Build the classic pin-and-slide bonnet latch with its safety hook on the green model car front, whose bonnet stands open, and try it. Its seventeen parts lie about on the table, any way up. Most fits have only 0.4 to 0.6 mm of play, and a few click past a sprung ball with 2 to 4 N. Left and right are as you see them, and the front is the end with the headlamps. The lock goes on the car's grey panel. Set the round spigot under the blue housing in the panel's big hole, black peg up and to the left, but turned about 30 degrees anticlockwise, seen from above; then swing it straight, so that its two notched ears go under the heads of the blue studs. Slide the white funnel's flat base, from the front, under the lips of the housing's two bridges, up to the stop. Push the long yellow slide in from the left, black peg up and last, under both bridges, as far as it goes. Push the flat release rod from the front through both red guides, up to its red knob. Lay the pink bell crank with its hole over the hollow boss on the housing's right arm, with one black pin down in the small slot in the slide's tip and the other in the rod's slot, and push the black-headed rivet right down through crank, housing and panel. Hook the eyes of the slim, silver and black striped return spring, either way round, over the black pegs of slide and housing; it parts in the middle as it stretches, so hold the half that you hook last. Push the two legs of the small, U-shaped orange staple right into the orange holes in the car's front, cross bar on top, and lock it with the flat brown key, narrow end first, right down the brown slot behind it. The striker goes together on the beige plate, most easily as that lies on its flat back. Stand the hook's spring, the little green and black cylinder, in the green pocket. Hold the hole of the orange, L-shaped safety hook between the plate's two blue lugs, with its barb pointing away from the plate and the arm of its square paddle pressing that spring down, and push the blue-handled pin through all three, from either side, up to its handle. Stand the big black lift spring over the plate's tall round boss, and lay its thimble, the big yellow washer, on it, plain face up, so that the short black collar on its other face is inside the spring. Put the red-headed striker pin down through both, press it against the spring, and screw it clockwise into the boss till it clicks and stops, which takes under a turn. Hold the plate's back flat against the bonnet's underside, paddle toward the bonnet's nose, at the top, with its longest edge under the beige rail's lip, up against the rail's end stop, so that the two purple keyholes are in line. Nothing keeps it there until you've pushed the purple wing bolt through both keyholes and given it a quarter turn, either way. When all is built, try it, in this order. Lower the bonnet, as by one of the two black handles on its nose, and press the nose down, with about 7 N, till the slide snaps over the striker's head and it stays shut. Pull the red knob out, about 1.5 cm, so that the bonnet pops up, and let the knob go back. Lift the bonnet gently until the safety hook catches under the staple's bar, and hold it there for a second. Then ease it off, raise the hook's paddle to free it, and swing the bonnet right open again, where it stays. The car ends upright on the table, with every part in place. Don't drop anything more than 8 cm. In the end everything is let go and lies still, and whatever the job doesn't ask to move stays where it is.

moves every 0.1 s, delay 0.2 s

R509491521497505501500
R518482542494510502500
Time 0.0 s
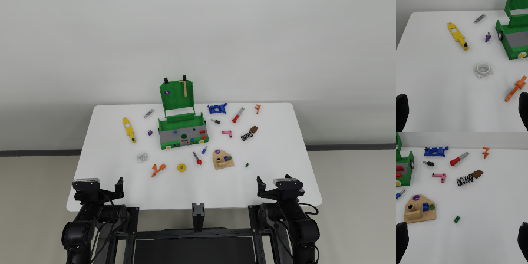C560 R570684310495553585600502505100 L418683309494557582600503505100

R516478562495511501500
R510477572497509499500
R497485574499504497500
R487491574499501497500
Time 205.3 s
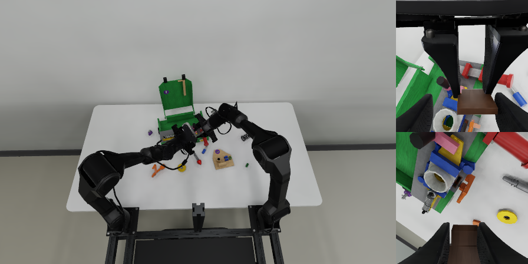C560 R499711371442582500555539426024 L496706369548558566555539426054

L503500497
L503500497
L502500498
hold
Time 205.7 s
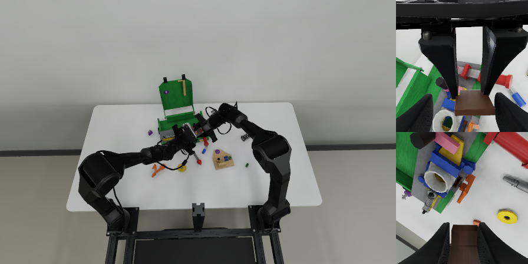C560 R499711371442582500555539426024 L496706368548557566554540426054

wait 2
L499501499500501499500
L498503498500501498500
L498503498
L497503499
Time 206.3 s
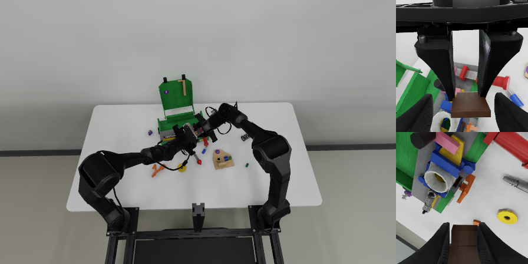C560 R499711371442582500555539426024 L497706368549557566554539426054

L496502500
L496502501
L496502501
L496502501
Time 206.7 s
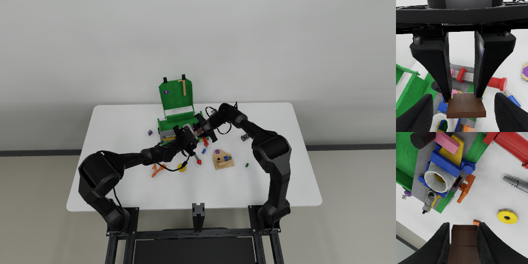C560 R499711371442582500555539426024 L498706367551556565554539425054

L497502500
L498501500
hold
hold
hold
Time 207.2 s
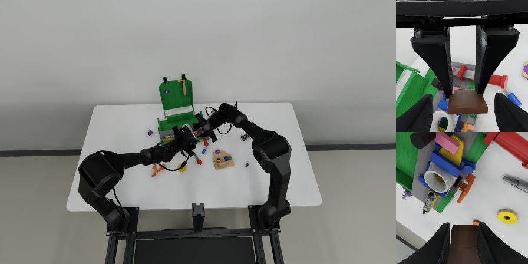C560 R499711371442582500555539426024 L497707367550557565554538425054

hold
L500500500500500500460
L500500500500500500460
L500500500501500500461
L500499500501500500470
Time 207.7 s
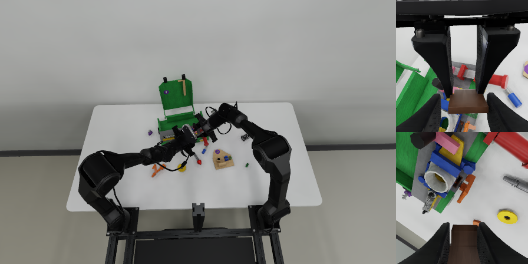C560 R499710371442582501555539426024 L497707367550557565554538425035

R501501499 L500499500500500500470
L500500501500500500470
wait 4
R501501500500500499514
R501501500500500499510
R501500500500500500507
